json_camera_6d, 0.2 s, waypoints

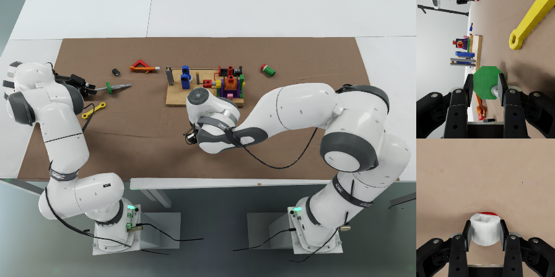R -19 9 1117, 2 42 91, 92 -37 15, 40. L -543 -231 1216, 98 18 10, -18 51 84, 34. Camera 1049, -2 -42 -91
{"right": {"position": [-0.019, 0.009, 1.117], "rotation": [-0.402, -0.829, 0.389, 0.916, -0.373, 0.150], "gripper": 0.040}, "left": {"position": [-0.543, -0.231, 1.216], "rotation": [-0.102, 0.840, -0.532, -0.183, 0.510, 0.840], "gripper": 0.034}}

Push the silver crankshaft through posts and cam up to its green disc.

{"right": {"position": [-0.019, 0.009, 1.117], "rotation": [-0.402, -0.829, 0.388, 0.916, -0.373, 0.151], "gripper": 0.000}, "left": {"position": [-0.542, -0.233, 1.219], "rotation": [-0.070, 0.855, -0.514, -0.168, 0.498, 0.851], "gripper": 0.034}}
